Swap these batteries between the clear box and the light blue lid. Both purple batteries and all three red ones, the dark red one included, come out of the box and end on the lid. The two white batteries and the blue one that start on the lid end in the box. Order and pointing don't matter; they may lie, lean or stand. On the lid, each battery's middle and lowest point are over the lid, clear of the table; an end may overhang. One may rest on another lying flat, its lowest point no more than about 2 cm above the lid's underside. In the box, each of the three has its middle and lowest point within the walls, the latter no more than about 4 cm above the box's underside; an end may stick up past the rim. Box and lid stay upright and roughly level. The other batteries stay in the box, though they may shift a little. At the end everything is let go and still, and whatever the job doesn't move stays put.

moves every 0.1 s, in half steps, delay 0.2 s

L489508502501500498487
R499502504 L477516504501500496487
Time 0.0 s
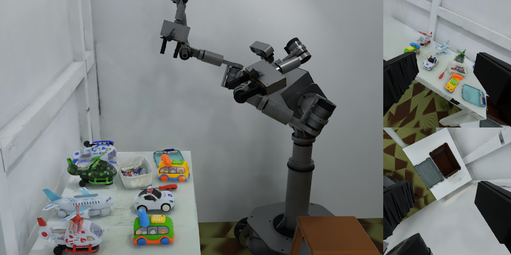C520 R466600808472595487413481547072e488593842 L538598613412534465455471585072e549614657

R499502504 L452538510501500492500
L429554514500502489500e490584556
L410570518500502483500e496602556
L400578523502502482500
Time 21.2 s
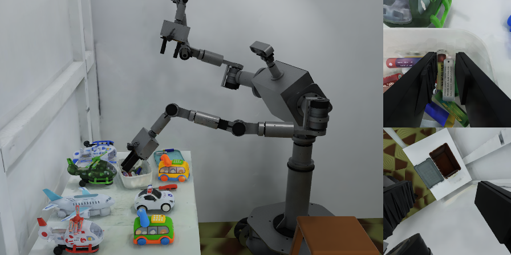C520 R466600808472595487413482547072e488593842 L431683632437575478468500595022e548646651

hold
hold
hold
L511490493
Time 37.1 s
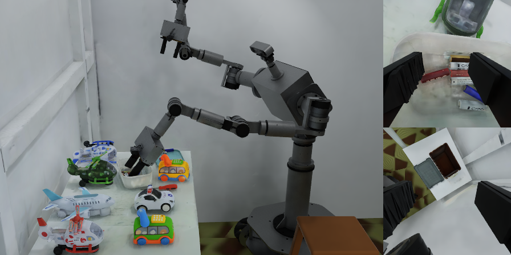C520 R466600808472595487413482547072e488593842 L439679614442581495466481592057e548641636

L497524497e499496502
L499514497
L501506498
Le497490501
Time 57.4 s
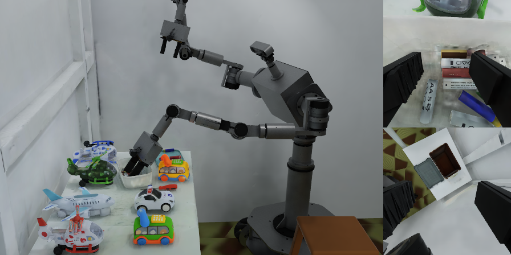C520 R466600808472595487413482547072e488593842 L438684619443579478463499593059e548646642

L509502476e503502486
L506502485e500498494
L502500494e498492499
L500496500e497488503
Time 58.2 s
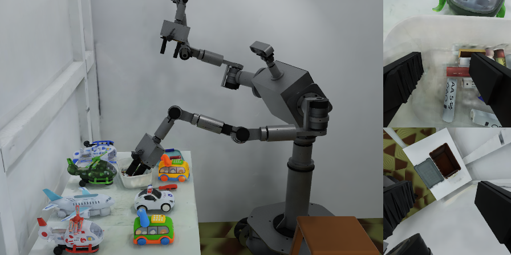C520 R466600808472595487413482547072e488593842 L440684613444580478462500593059e549648638

L495498532
L497500520e496490516
L500500504
Le499490504
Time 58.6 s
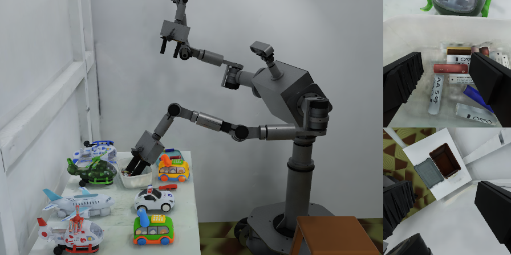C520 R466600808472595487413482547072e488593842 L440683619444580478463500593059e549647641

Le499490504
Le499488504
Le499488504
Le499488504
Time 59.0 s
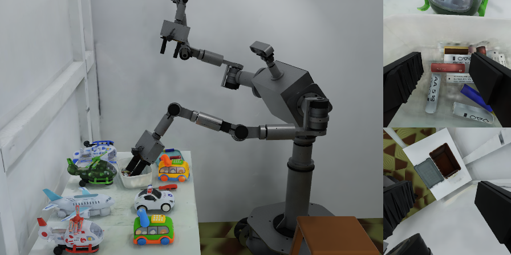C520 R466600808472595487413482547072e488593842 L439683619444580478463500593059e549647642

Le499488504
L497504501501502498500e498484506
L493510502e497478508
L494512500501502496500
L494516498501504496500
L496512500
L496510499
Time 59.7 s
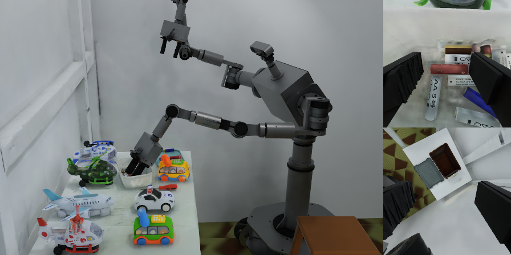C520 R466600808472595487413482547072e488593842 L439686619446581479464500593059e548644642

L498506499
L500502500
hold
hold
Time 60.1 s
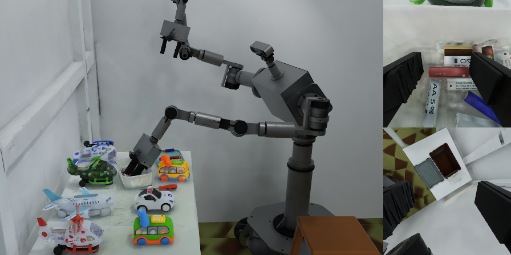C520 R466600808472595487413482547072e488593842 L438687619445581480465500594059e548643643

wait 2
L500500500500500500485
L500500500500500500485
L500500500500500500495
L500500500500500500495
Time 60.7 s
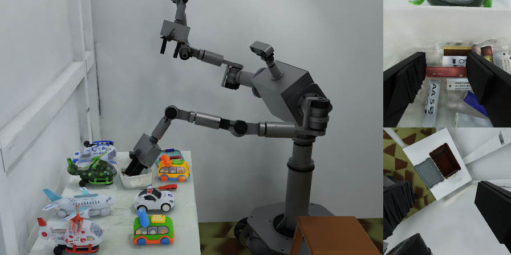C520 R466600808472595487413482547072e488593842 L437687619445581480465499594049e548642643

L500500500500500500495
L500486504500500500505
L504474508
L512448530501502496500
L519422552500504494500
L528424581501506492500
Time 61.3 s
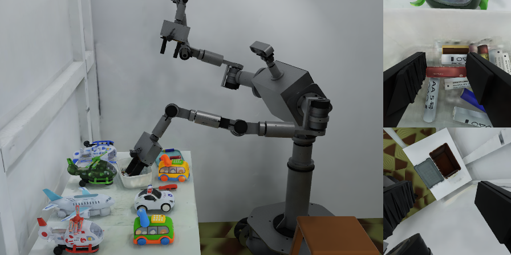C520 R466600808472595487413482547072e488593842 L440683621448583480465500594049e548640645

L537438601505506487500
L540468611506506485500
L541492613505508487500
L543520616505508487500
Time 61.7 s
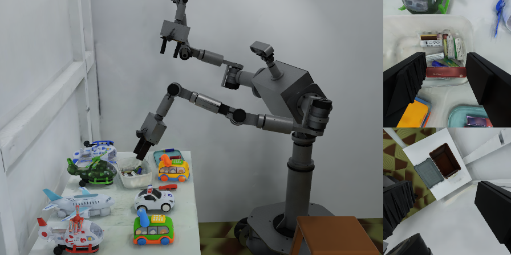C520 R466600808472595487413482547072e488593842 L446670639453587484469501595049e547633651

L543540614506508485500
L540548606504508484500
L537550597504508484500
L528546570504506489500
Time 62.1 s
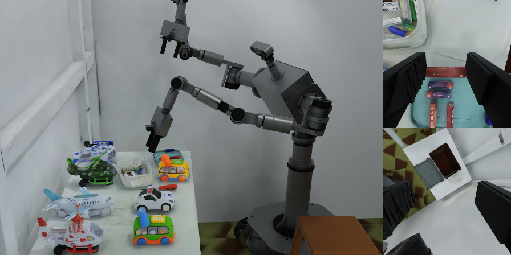C520 R466600808472595487413482547072e488593842 L457676666464593490474501597049e547635662

L519540547503504491500
L509532522500502494500
L504520508
L502512501
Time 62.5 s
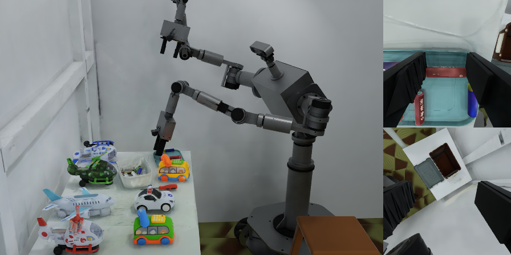C520 R466600808472595487413482547072e488593842 L461685677471596493478500597049e548638667

L500506500
hold
hold
hold
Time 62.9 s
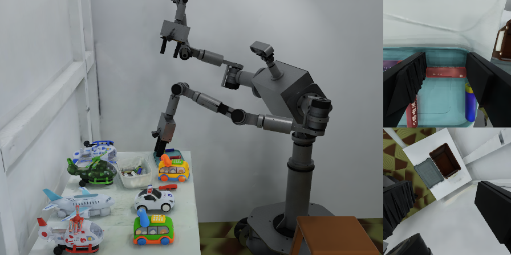C520 R466600808472595487413482547072e488593842 L462687678471596493478500598049e548639668

hold
L500500500500500500514
L500500500500500500508
hold
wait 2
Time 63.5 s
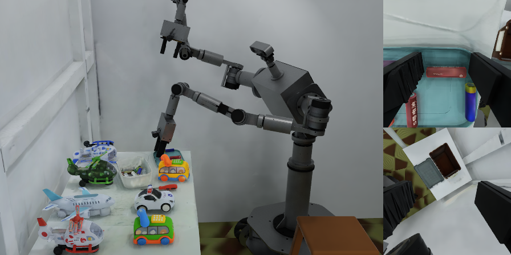C520 R466600808472595487413482547072e488593842 L462687678471596493478500598058e548639668

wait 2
L505488504
L509476505503500499500
L527470520515500495500
L547468534526500493500
L546488536533500491500
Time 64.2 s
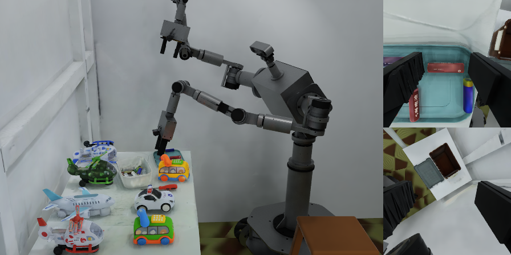C520 R466600808472595487413482547072e488593842 L465682680473596497478497597057e548640667

L543506533536500488500
L525508520532500488500
L508508507525500490500
L504502501512500496500
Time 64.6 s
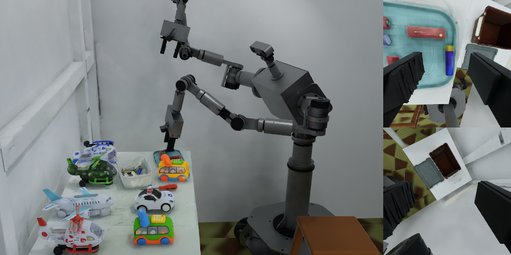C520 R466600808472595487413482547072e488593842 L473681686480596519477477594057e548645662

hold
hold
hold
hold
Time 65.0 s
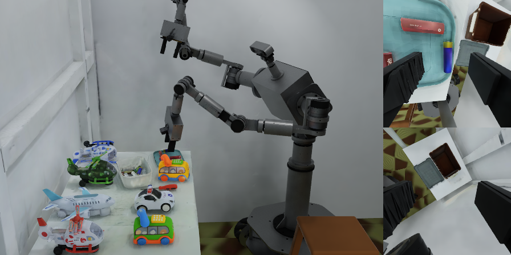C520 R466600808472595487413482547072e488593842 L474681686483595527476469592057e548646659

L500508504500500500464
L500514506500500500464
L499520508501500498490
L499524508
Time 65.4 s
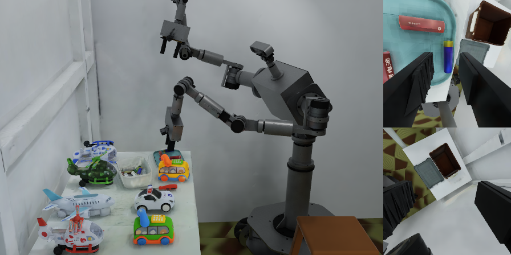C520 R466600808472595487413482547072e488593842 L474683687483595527476470592024e548646660

L498522506
L498518506
L499512504
L499506502
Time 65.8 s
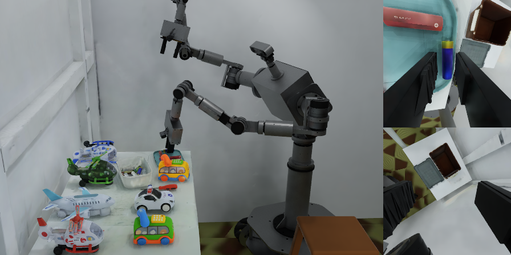C520 R466600808472595487413482547072e488593842 L473687689483595527475469592022e548648660

hold
hold
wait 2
L500500500500502500487
L500500500500502500487
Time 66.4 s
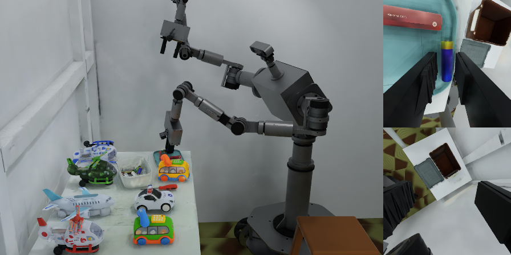C520 R466600808472595487413482547072e488593842 L473688689483595527475469592022e548649660

hold
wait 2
L500488496500500500505
L497474490
L488444468497498503500
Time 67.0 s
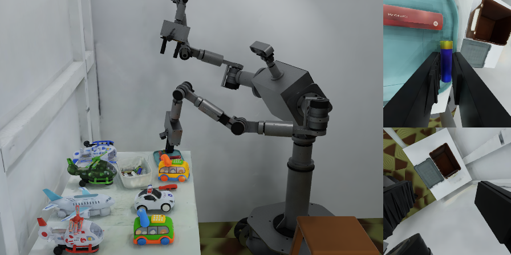C520 R466600808472595487413482547072e488593842 L473688689484595527476469592013e548646660

L479420447493498506500
L468426418490496509500
L461438396487496512500
L459462385484494513500
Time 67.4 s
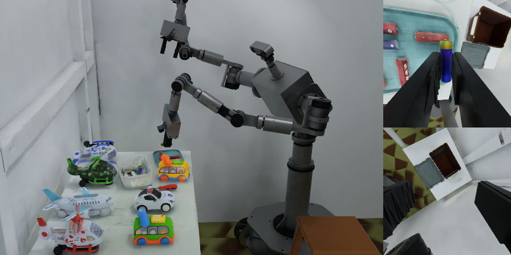C520 R466600808472595487413482547072e488593842 L469674678480595523476473593013e547637657

L460484383484494515500
L460496383482494515500
L457500380482492515500
L460502383484494515500
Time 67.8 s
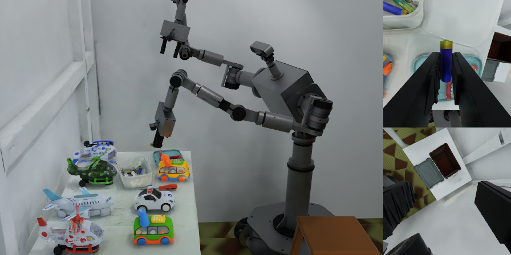C520 R466600808472595487413482547072e488593842 L460670653469594509475482595013e547630649

L461498381484494515500
L462500388482494515500
L465500391481494517500
L472506413484494513500
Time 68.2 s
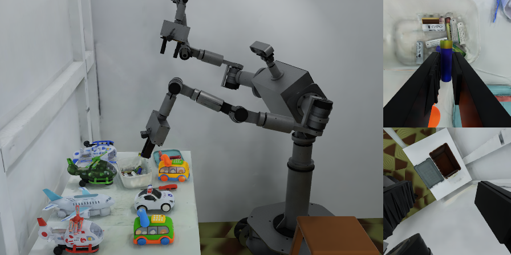C520 R466600808472595487413482547072e488593842 L452669630458591497472490596013e548629642

L480512439488494508500
L491510467492496504500
L499508487494498500500
L500506496
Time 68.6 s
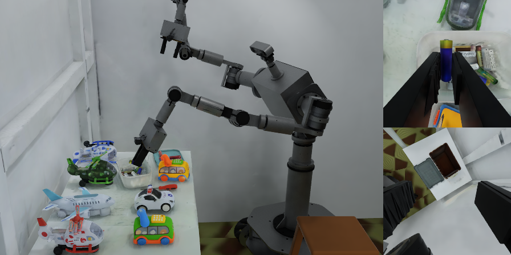C520 R466600808472595487413482547072e488593842 L446670614450586486469498595013e548631638

hold
hold
hold
L498510499
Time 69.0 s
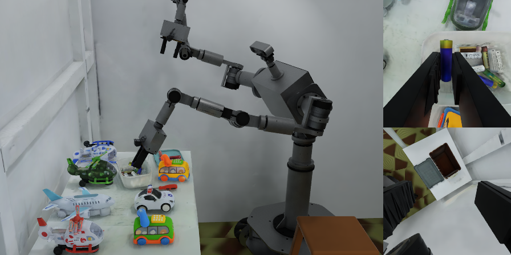C520 R466600808472595487413482547072e488593842 L446671612451585484468500595013e548632638

L498520499
L499534497
L500544496500498500500
L500544496
L498542495501498498500
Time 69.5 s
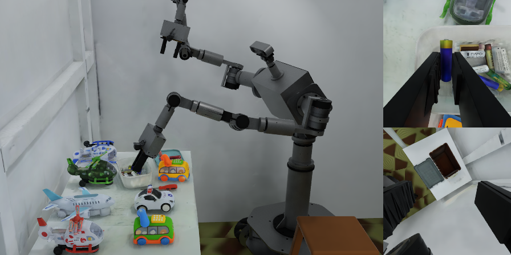C520 R466600808472595487413482547072e488593842 L445676612451585483468500595013e548635638

L499530497
L500522500
L499512497
L501506498
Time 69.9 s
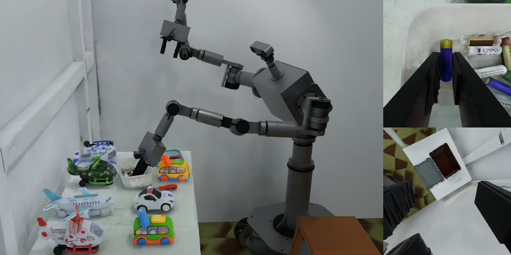C520 R466600808472595487413482547072e488593842 L445683611452586483467500594013e548640637

hold
hold
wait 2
L500502500500500500514
L500500500500500500510
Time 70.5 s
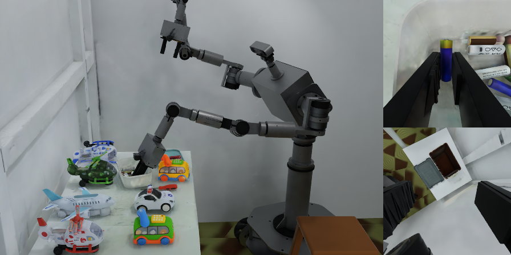C520 R466600808472595487413482547072e488593842 L445685611451586483467500594013e549641637

hold
hold
hold
hold
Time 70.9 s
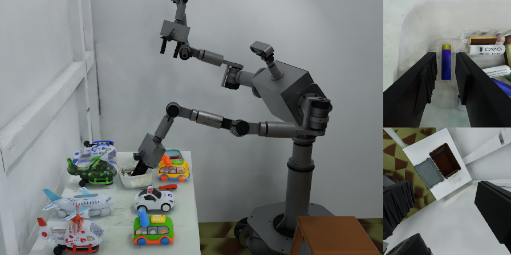C520 R466600808472595487413482547072e488593842 L445685611451586483467500594023e549641637

L500490500
L500480500
L500452500
L499430502499500504500
L509414505e501460503
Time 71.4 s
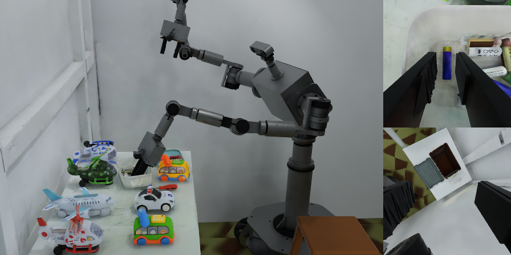C520 R466600808472595487413482547072e488593842 L445681611452586483466500594023e548637637

L521408508501500498500
L533426510e501482498
L539442515
L529472513
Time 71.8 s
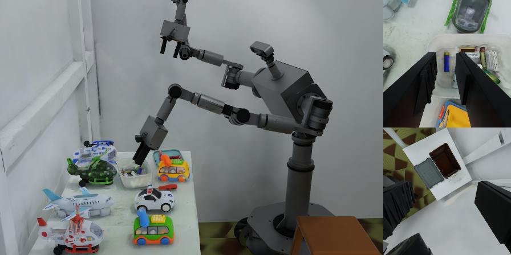C520 R466600808472595487413482547072e488593842 L449661613451585482467501594023e548630638

L519492507
L508500503
hold
hold
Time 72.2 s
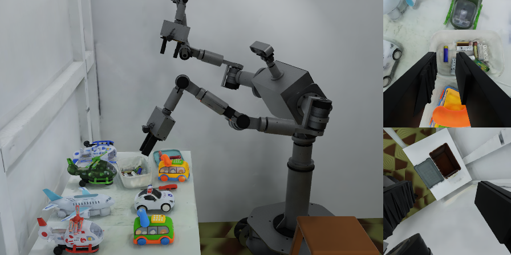C520 R466600808472595487413482547072e488593842 L454658615451586483467500594023e549634636

hold
hold
hold
hold
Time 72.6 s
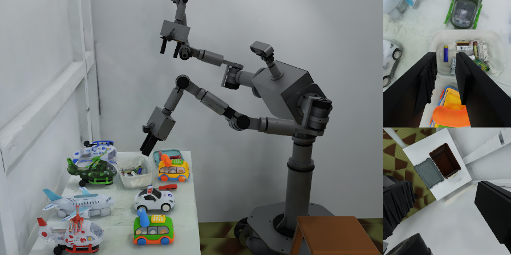C520 R466600808472595487413482547072e488593842 L454658615451586483467500594023e549634636

hold
hold
hold
hold
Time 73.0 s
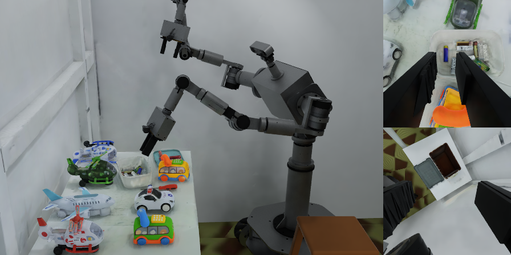C520 R466600808472595487413482547072e488593842 L454658615451586483467500594023e549634636

hold
hold
hold
hold
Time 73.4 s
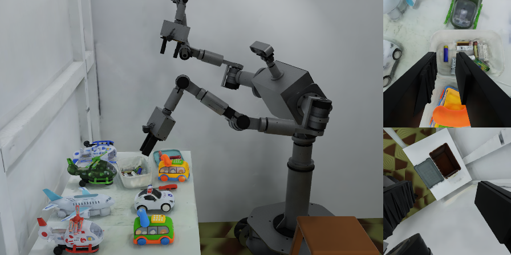C520 R466600808472595487413482547072e488593842 L454658615451586483467500594023e549634636

done
